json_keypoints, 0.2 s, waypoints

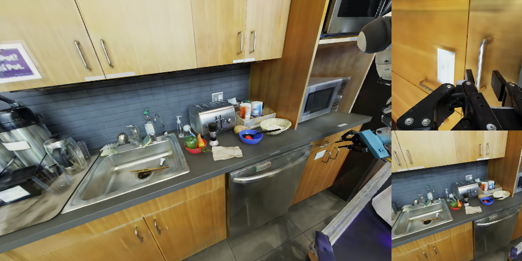R 266 -489 92, 74 -10 -66, 66 -8 75, 29. Camera 75 560 600, 82 -37 -43, -46 -88 -12
{"arm": {"points": [176.8, -476.6, 171.2, 249.5, -486.6, 73.2, 281.9, -490.6, 109.9]}}

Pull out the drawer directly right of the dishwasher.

{"arm": {"points": [179.5, -483.0, 175.0, 254.1, -494.6, 78.5, 285.8, -500.0, 116.4]}}
